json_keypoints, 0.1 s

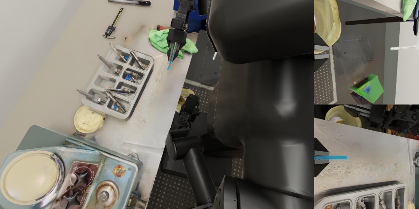R 208 -255 80, 6 68 -73, 100 -9 0, 6. L 45 -120 -51, -29 -82 -49, -96 27 12, 7. Camera 172 185 701, 7 -31 -95, -97 -23 0
{"right": {"points": [200.4, -336.8, 167.5, 195.2, -254.2, 79.7, 221.0, -256.5, 79.8]}, "left": {"points": [80.0, -21.9, 8.0, 32.3, -116.8, -49.4, 57.9, -123.9, -52.6]}}

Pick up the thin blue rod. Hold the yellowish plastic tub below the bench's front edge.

{"right": {"points": [221.8, -350.3, 170.3, 219.7, -268.1, 82.4, 239.6, -269.9, 82.6]}, "left": {"points": [62.9, 10.1, 6.7, 18.2, -85.5, -51.3, 37.4, -90.9, -53.8]}}
